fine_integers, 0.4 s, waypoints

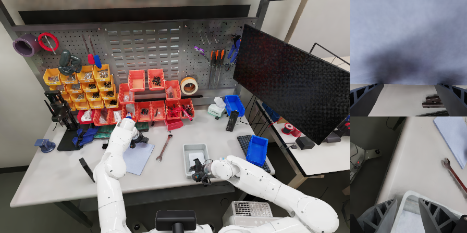R 378 -90 116, 30 50 -81, 78 36 51, 28. L 687 245 13, 37 -13 -92, 30 96 -1, 66. Camera -104 7 1058, 70 0 -71, 0 -100 0
37836,-8973,11639,14874,25855,9524,2789,68663,24493,1293,4065,27182,-1012,6574

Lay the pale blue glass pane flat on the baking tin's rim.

36617,-4134,10843,8594,27252,12140,2934,63131,27335,1221,2396,28254,-420,6632
